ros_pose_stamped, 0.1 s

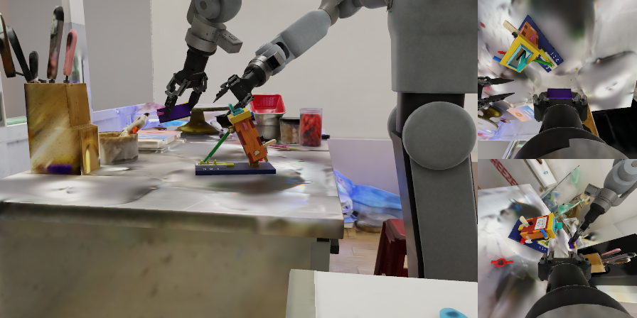R 515 -107 159, 38 80 -46, 59 17 79, 45. L 594 33 151, 40 -27 -87, 40 91 -10, 79. Camera 256 1110 236, 17 -97 -18, -99 -17 0
right_pose: {position: {x: 0.5147, y: -0.1072, z: 0.1587}, orientation: {x: -0.381, y: -0.766, z: -0.518, w: 0.007}}
right_gripper: {position: 0.0449}
left_pose: {position: {x: 0.5943, y: 0.0332, z: 0.1510}, orientation: {x: 0.187, y: 0.950, z: -0.098, w: 0.232}}
left_gripper: {position: 0.0788}

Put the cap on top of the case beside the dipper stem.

right_pose: {position: {x: 0.5147, y: -0.1075, z: 0.1586}, orientation: {x: -0.380, y: -0.767, z: -0.517, w: 0.007}}
right_gripper: {position: 0.0458}
left_pose: {position: {x: 0.5646, y: 0.0198, z: 0.1869}, orientation: {x: 0.124, y: 0.968, z: -0.078, w: 0.203}}
left_gripper: {position: 0.0383}
